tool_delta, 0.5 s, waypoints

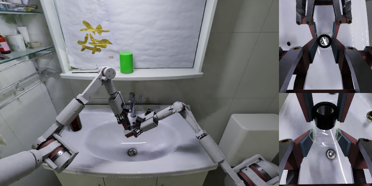R -65 565 540, -75 64 13, 17 0 98, 44. L -73 515 541, 29 96 -6, -19 0 -98, 29. Base. Head 0 30. Camera 643, -1 50 87, 100 1 0

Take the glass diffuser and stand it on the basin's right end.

R500500500500500500488 L500500500500500500515 B500500500
